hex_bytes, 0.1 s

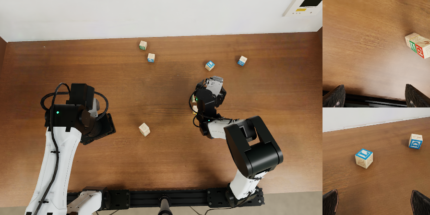R 213 840 396, 30 36 88, 95 -2 -32, 75. L -199 727 165, 13 99 7, 92 -15 35, 65. Camera 929, 0 94 33, 100 0 0

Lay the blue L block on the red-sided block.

7D67BF8947757B782E4BF7FB7B77E880789A85B578
